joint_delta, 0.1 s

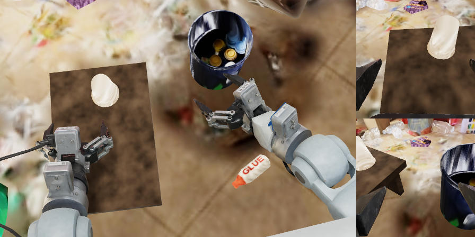R joints -80 65 11 103 16 -12 -8, 449 -84 209, 77 47 -43, 50 -86 -4, 89. L joints 91 -76 -28 -116 -10 30 1, 431 205 224, 82 -12 -56, -15 -99 -2, 101. Camera 108 66 1175, 29 -7 -96, -22 -97 0

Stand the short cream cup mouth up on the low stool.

R525502483474497518473499
